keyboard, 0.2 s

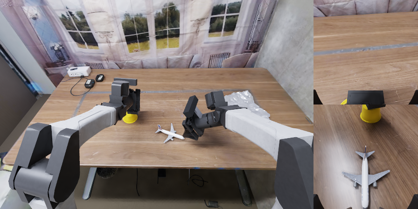R 124 574 371, -68 67 29, 40 1 92, 43. L -129 539 510, 11 51 85, 99 0 -13, 45. Camera 645, -1 73 69, 100 2 0

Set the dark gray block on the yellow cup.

R> f1 x1 L> a5 f2 w2 x45
